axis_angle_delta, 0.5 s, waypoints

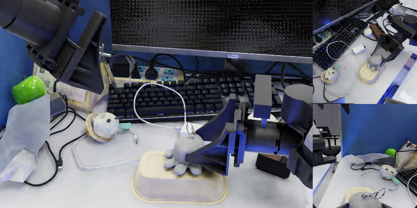R 229 -46 88, 14 99 -3, 99 -14 6, 59. L 158 127 266, 51 -59 -63, -76 -66 0, 74. Camera -344 -25 541, 84 7 -53, 9 -100 0

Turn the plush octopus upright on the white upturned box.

right position: -0.1 -0.1 -0.3; rotation: -0.61 0.79 -0.02 0.8; gripper: 5.7
left position: 0.0 0.0 0.0; rotation: -0.13 0.63 -0.76 0.1
